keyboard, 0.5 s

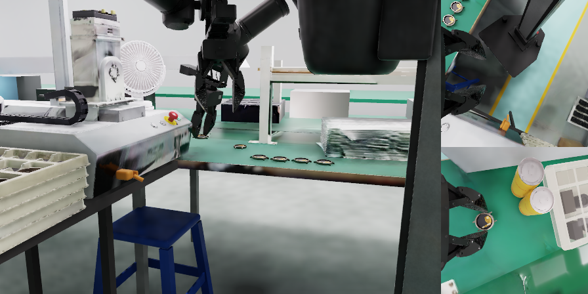R -67 232 1306, -21 96 19, 58 -3 81, 45. L 0 105 922, 4 96 -26, -99 0 -16, 59. Camera 277, 0 21 98, 100 0 0

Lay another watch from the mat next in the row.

R> d2 r3 s12 i7 q24 j3 x13
